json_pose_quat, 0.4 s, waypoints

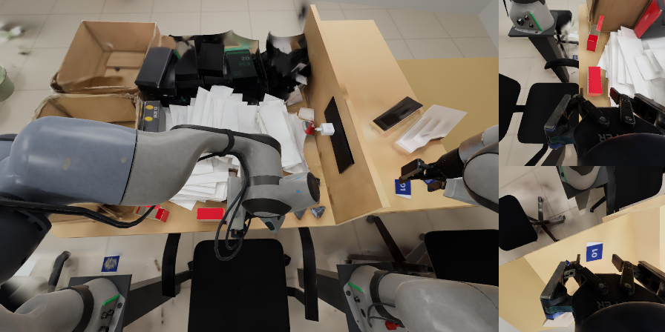R 283 -511 264, 0 0 -100, 32 95 0, 75. L 253 35 105, 0 64 -77, 100 1 1, 66. Camera 124 -26 793, 40 -4 -92, -4 -100 3
{"right": {"position": [0.283, -0.511, 0.264], "rotation": [0.002, 0.164, 0.986, 0.000], "gripper": 0.075}, "left": {"position": [0.253, 0.035, 0.105], "rotation": [0.239, -0.662, -0.667, -0.243], "gripper": 0.066}}

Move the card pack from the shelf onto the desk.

{"right": {"position": [0.280, -0.508, 0.250], "rotation": [-0.015, 0.183, 0.983, 0.000]}, "left": {"position": [0.257, 0.036, 0.090], "rotation": [0.242, -0.675, -0.652, -0.248]}}
